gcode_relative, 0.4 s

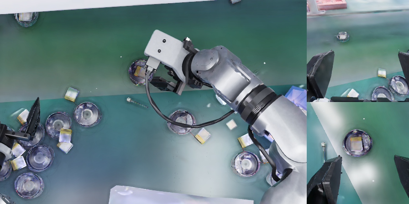R 371 -45 65, 29 53 -80, 88 -47 1, 63. L 300 215 148, 92 -25 -30, -25 -97 5, 80. Camera 101 -16 952, 22 -1 -98, -6 -100 0

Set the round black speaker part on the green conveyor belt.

T1 G91 G1 X1.6 Y1.5 Z-2.4 A-0.5 B-0.4 C0.3 S64.1
